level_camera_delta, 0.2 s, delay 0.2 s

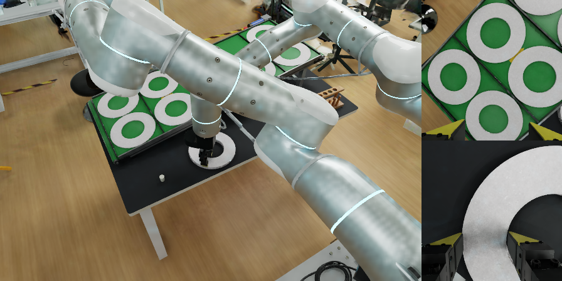R -23 931 697, 0 100 0, 27 0 96, 50. L -311 612 936, 1 100 0, 96 -1 -28, 59. Camera 958, -1 76 65, 100 1 0

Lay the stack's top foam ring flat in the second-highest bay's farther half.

R500421499500500500493 L500500500500500500500
